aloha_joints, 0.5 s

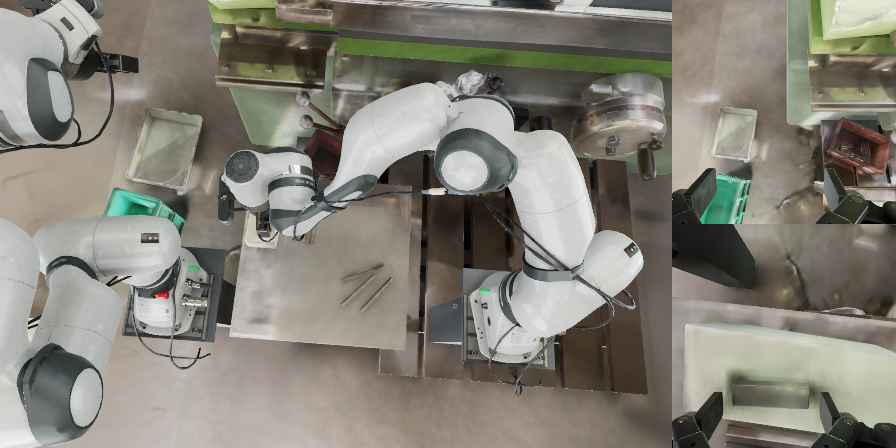R joints 38 54 42 -97 -47 132 4, 181 204 69, 1 0 -100, 99 10 1, 82. L joints 7 -63 3 -162 -2 127 10, 352 480 463, 48 0 -88, 0 -100 0, 89. Camera -140 7 1242, 26 1 -97, 8 -100 1
[0.128, -1.103, 0.053, -2.832, -0.038, 2.221, 0.176, 1.00, 0.659, 0.944, 0.729, -1.694, -0.818, 2.299, 0.079, 0.92]

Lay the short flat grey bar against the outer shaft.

[0.128, -1.103, 0.053, -2.832, -0.038, 2.221, 0.176, 1.00, 0.655, 0.949, 0.733, -1.690, -0.813, 2.300, 0.072, 0.42]
